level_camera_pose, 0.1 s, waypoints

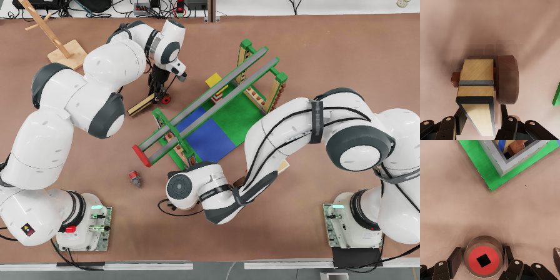R -98 1027 116, 1 100 -1, 99 -1 11, 63. L -271 1000 584, -40 82 -41, 49 -19 -85, 47. Camera 1036, -1 94 35, 100 1 0
R476757279501600499599499511063 L432750396460582459549481415047

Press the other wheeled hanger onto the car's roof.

R476756279500600499599500512057 L432750396461582458549480415036
